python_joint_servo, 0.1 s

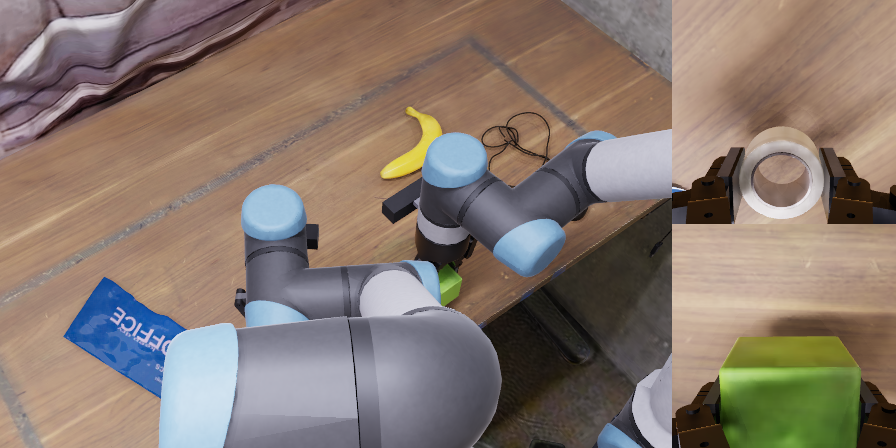R joints -176 -86 136 -139 -90 3, 369 -92 59, -1 0 -100, 2 -100 0, 52. L joints -212 -78 128 -140 -90 8, 445 127 49, 0 0 -100, -65 -76 0, 37. Camera -61 412 1136, 46 -34 -82, -60 -80 0
right.servo_j([-3.072, -1.509, 2.369, -2.422, -1.574, 0.051])
right.gripper.move(0.052)
left.servo_j([-3.705, -1.359, 2.227, -2.438, -1.572, 0.142])
left.gripper.move(0.037)

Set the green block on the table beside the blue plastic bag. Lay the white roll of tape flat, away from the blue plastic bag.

right.servo_j([-3.071, -1.538, 2.352, -2.382, -1.574, 0.053])
right.gripper.move(0.012)
left.servo_j([-3.704, -1.384, 2.215, -2.406, -1.570, 0.143])
left.gripper.move(0.000)
